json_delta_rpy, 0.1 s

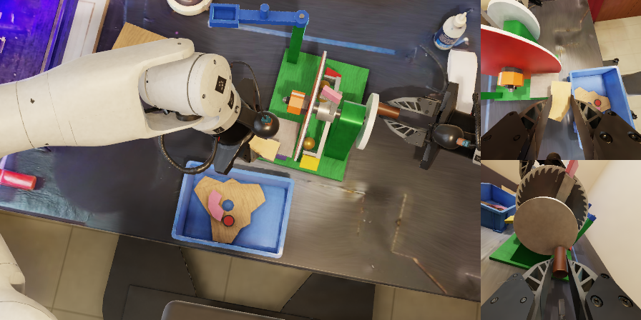R 465 -186 109, 27 90 -33, 86 -8 50, 21. L 355 13 145, 0 -40 -92, -99 11 -4, 33. Camera 107 1 1068, 23 4 -97, 18 -98 0

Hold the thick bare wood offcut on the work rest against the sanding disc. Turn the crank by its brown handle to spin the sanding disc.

{"right": {"grip": 0.00}, "left": {"position": {"x": 4.1, "y": -3.3, "z": -2.3}, "rotation": {"roll": 0.3, "pitch": 0.3, "yaw": 0.6}, "grip": 0.00}}
